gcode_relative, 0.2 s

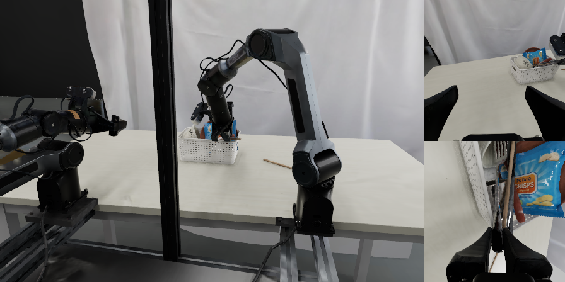R 356 -71 112, 48 -19 -86, 83 -22 51, 16. L 182 262 194, 96 -18 -22, -20 -98 -9, 100. Camera -616 -167 413, 94 14 -31, 15 -99 0

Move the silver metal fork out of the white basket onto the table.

T1 G91 G1 X-13.0 Y-12.4 Z13.2 A0.0 B0.0 C0.0 S0.0
